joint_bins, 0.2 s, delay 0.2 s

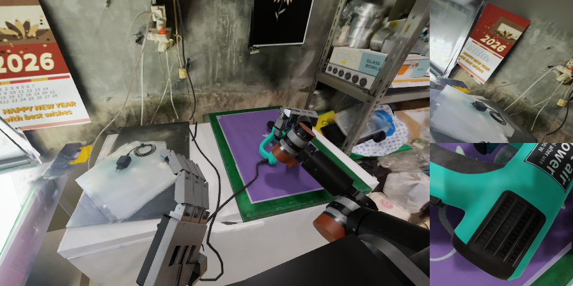R joints 147 -86 62 61 -40 -73 -118, 686 -574 82, -5 14 -99, -25 96 15, 105, tips -101 -44 147, -139 -168 143, -111 -186 140, -84 -204 137. L joints -83 -106 -33 87 -9 29 -79, 413 7 172, 83 51 -22, 38 -23 90, 139, tips -106 37 147, -154 200 130, -124 217 129, -92 230 129. Torso joints 509. Base. Head -20 38. Camera 122 -20 576, 75 -27 -61, -33 -94 1

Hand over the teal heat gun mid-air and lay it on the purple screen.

128 126 127 129 127 125 128 194 128 128 128 128 128 128 128 128 128 128 128 128 128 128 128 128 128 128 128 249 128 128 128 128 128 128 128 128 128 128 128 128 128 128 128 128 128 128
